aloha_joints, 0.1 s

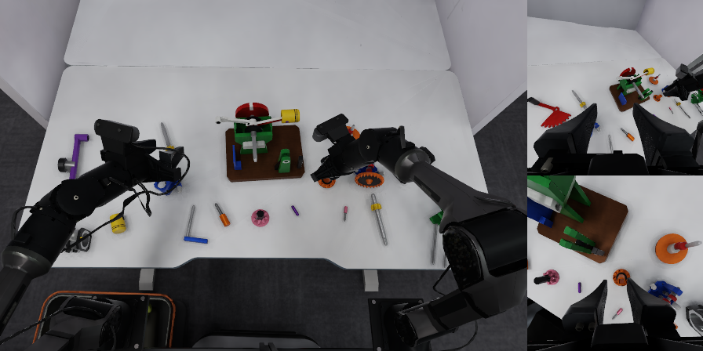R joints 19 101 -60 11 38 -22, 345 -165 88, 21 22 -95, 53 -84 -8, 32. L joints -8 63 -39 -45 24 39, 305 189 245, 71 -40 -58, -34 -91 22, 59. Camera -1 3 849, 39 -1 -92, 1 -100 2
[-0.136, 1.099, -0.678, -0.785, 0.415, 0.672, 0.59, 0.327, 1.770, -1.055, 0.190, 0.666, -0.381, 0.32]

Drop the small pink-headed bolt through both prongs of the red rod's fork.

[0.106, 1.080, -0.647, -1.088, 0.658, 1.295, 0.60, 0.338, 1.771, -0.995, 0.115, 0.672, -0.110, 0.32]
